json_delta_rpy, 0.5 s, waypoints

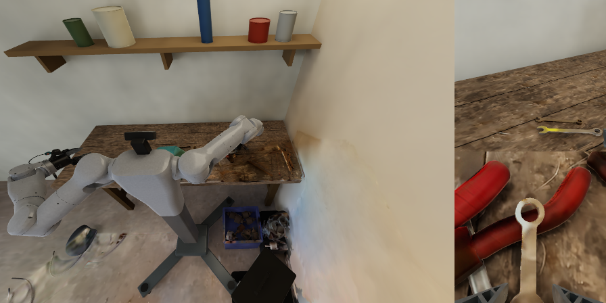R 421 -359 28, 2 61 -79, 100 -3 1, 24. L 248 505 215, 84 -47 -26, -48 -88 3, 83. Camera -399 -332 942, 65 0 -76, -1 -100 -2

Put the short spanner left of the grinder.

{"right": {"position": {"x": -1.1, "y": 8.2, "z": -12.1}, "rotation": {"roll": 0.0, "pitch": 0.3, "yaw": 0.1}}}
